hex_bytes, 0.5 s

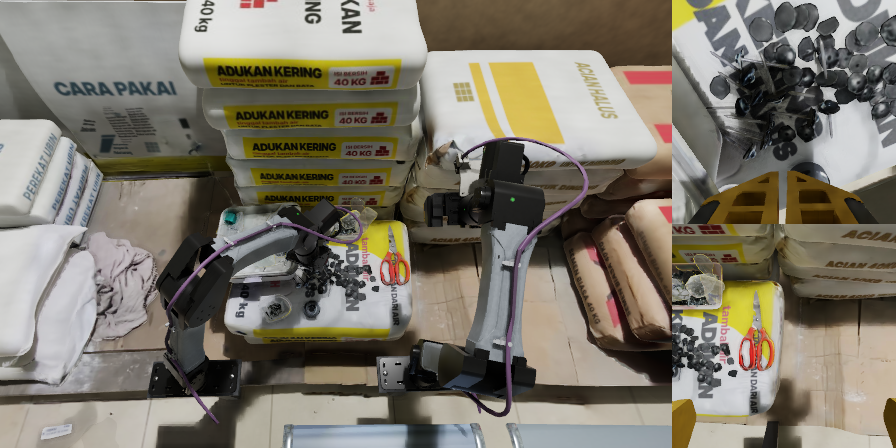R 263 654 392, 0 88 47, 100 -2 3, 93. L -43 919 386, 11 99 7, 90 -7 -42, 0. Camera 1036, 2 88 48, 100 -2 0

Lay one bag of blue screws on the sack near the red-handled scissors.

8008008008008008000007925197817F18AC4C9FFF
